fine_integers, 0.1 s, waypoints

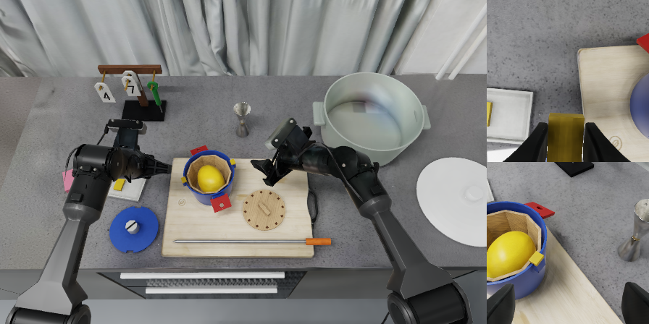R 408 -44 187, 47 66 -59, 81 -58 0, 72. L 387 235 162, 45 -6 -89, -14 -99 0, 21. Camera 3 -2 870, 48 1 -87, 0 -100 -1
40802,-4419,18694,-22067,-11375,-11206,7184,38668,23522,16195,30179,-2051,7228,2141

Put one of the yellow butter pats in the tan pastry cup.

33872,-7358,12913,-24240,-11535,-9290,7182,38341,15309,17037,29922,-486,8485,1738
